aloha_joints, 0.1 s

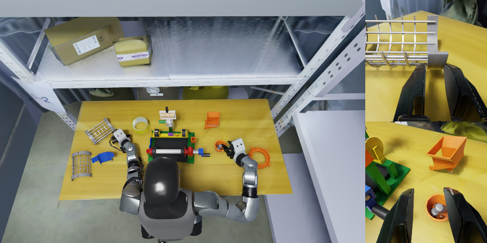R joints 2 -57 -39 -18 49 46 45, 281 -272 184, 78 43 -45, 45 -89 -6, 29. L joints -47 11 27 52 0 -10 26, 408 327 42, 73 65 -21, 67 -75 -1, 18. Camera -82 -38 1116, 46 -2 -89, 0 -100 2
[-0.825, 0.191, 0.475, 0.901, -0.003, -0.182, 0.446, 0.22, 0.027, -1.002, -0.673, -0.315, 0.853, 0.807, 0.778, 0.36]

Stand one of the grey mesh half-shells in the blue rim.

[-0.691, 0.117, 0.411, 0.390, -0.016, 0.124, 0.420, 0.00, -0.036, -0.920, -0.641, -0.330, 0.901, 0.768, 0.770, 0.25]
